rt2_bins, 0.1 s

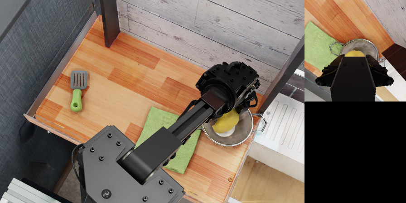R 340 -90 66, 0 0 -100, 74 -67 0, 43. Camera 64 -88 766, 32 16 -93, 46 -89 0

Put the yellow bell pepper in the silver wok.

0 128 129 125 128 127 128 91
